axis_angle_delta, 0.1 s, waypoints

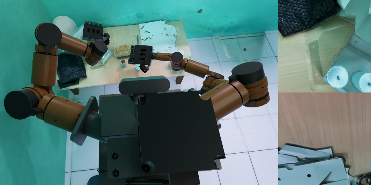R 436 0 63, 19 -8 -98, -76 -64 -9, 27, tips -90 -77 145, -101 -118 145, -62 -117 142, -37 -90 42, -19 -109 34. L 608 263 151, 0 8 -100, 82 56 5, 27, tips -92 77 145, -102 120 144, -62 118 142, -37 91 41, -19 109 33. Camera -281 27 1224, 39 -2 -92, -8 -100 -2

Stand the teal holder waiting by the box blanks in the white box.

right position: -0.2 -0.1 -0.1; rotation: 0.49 0.87 0.04 0.3; gripper: 6.4; thumb: -0.3 0.6 0.6; index: -1.0 -1.6 1.1; middle: -2.4 -3.5 1.0; ring: -0.1 -0.1 -0.1; little: 0.0 0.0 0.0
left position: -0.9 2.6 -1.9; rotation: 0.33 0.65 -0.69 0.4; gripper: 2.5; thumb: -0.1 0.0 0.1; index: -0.1 0.1 0.0; middle: 0.0 0.0 0.0; ring: 0.0 0.0 0.0; little: 0.0 0.0 0.1
